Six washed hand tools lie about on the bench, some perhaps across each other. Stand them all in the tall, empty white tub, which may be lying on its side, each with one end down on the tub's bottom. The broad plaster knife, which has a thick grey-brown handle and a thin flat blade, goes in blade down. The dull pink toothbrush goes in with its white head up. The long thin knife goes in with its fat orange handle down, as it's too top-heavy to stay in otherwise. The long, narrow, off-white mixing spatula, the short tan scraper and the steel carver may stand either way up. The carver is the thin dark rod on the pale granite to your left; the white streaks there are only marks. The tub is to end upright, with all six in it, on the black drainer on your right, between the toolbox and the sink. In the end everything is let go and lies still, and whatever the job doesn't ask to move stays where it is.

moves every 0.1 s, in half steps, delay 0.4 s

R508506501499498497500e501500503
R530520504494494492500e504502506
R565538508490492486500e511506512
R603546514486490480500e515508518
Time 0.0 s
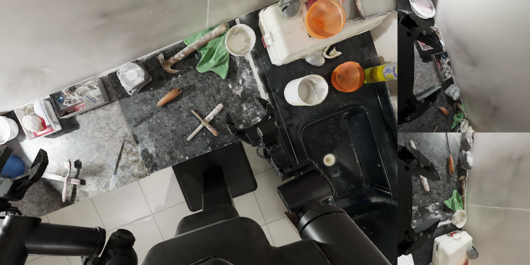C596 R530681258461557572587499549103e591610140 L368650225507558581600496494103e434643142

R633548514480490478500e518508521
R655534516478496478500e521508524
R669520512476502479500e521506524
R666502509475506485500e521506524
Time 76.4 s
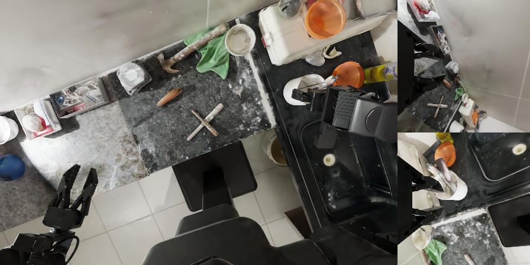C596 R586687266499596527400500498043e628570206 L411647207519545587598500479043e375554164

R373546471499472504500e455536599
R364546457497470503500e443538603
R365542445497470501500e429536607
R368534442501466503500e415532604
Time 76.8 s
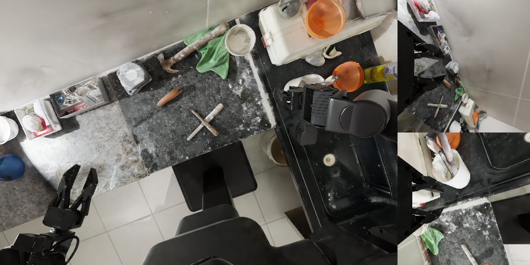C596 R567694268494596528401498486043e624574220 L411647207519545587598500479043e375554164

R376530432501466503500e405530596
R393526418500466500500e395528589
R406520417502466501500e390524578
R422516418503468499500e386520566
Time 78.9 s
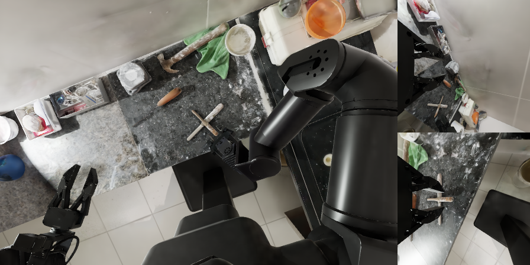C596 R510708228476594524430500428041e562589264 L411647207519545587598500479043e375554164

R498518495
R498516495
R497516497
R499516497
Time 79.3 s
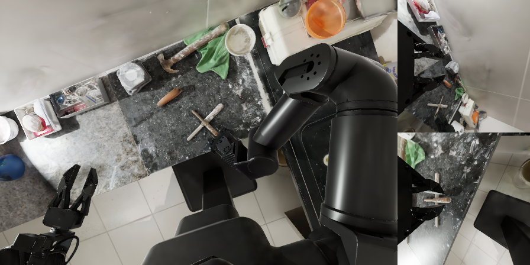C596 R511712228476594524430501428032e561592263 L411647207519545587598500479043e375554164

R499512497
R499506496500500500468
R497502497500500500468
R499502497498500499478
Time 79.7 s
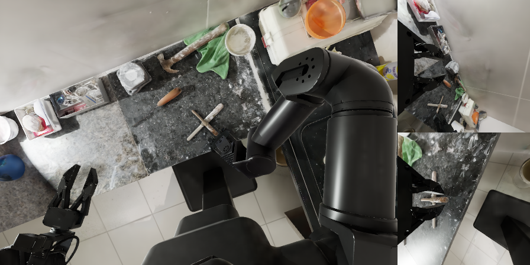C596 R510715228476594524430501428032e560594263 L411647207519545587598500479043e375554164

R499502497498500499491
R501502498500500500491
R501502498500500500491e509504499
hold
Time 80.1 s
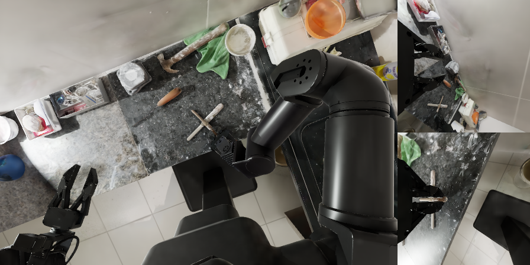C596 R510716228476594524430501428010e560595262 L411647207519545587598500479043e375554164

hold
hold
hold
R502480501
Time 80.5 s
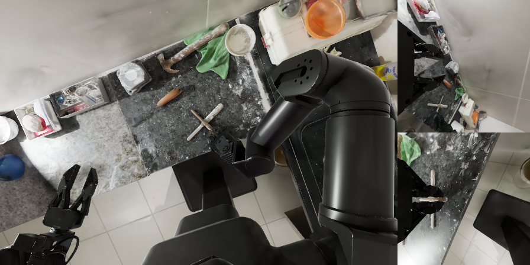C596 R510716228476594524430501428010e560595262 L411647207519545587598500479043e375554164

R503458499
R514432509
R530416517
R550422528
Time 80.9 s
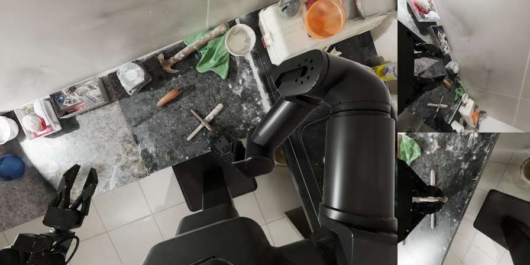C596 R510715227476594523430500428010e562593263 L411647207519545587598500479043e375554164

R562436534
R572444536e615422474
R572442536e628422455
R566444536
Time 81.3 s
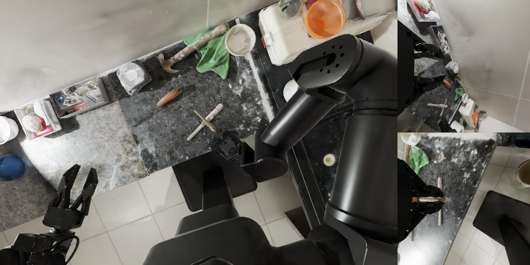C596 R516701229476594523431500428010e571582263 L411647207519545587598500479043e375554164

R561444538
R537464528e616476415
R502482520505504504491e554500455
R492492510
